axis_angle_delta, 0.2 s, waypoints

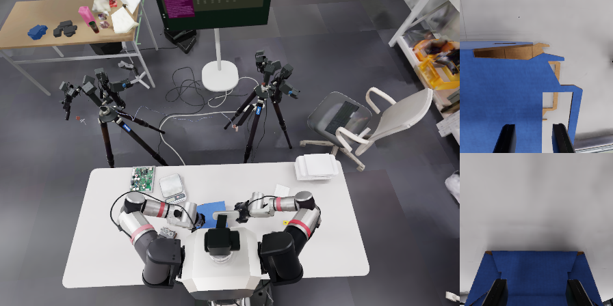R 220 -71 91, -5 42 -90, -100 -9 1, 51. L 188 167 129, 1 -1 -100, -9 100 -1, 31. Camera 8 -41 1442, 42 -1 -91, -4 -100 -1

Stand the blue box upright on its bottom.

right position: 0.2 -0.1 0.1; rotation: -0.33 -0.91 -0.26 0.2; gripper: 5.0
left position: -1.2 3.8 -0.2; rotation: 0.68 0.64 -0.34 0.7; gripper: 2.5
